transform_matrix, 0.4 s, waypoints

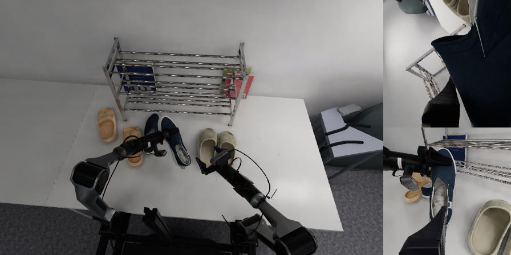R 269 -104 206, 71 64 -31, 65 -76 -7, 99. L 389 62 188, 59 -77 -24, 32 50 -80, 67. Camera -134 -47 1042, 54 2 -84, 6 -100 2
right matrix: 0.279 0.648 0.708 0.269 0.148 -0.758 0.635 -0.104 0.949 -0.073 -0.307 0.206; gripper: 0.099
left matrix: -0.737 0.323 0.594 0.389 -0.397 0.504 -0.767 0.062 -0.547 -0.801 -0.244 0.188; gripper: 0.067

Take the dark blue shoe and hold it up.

right matrix: 0.385 0.681 0.623 0.252 0.156 -0.713 0.683 -0.083 0.910 -0.166 -0.381 0.180
left matrix: -0.776 0.089 0.624 0.394 -0.560 0.358 -0.747 0.066 -0.289 -0.930 -0.228 0.167; gripper: 0.027
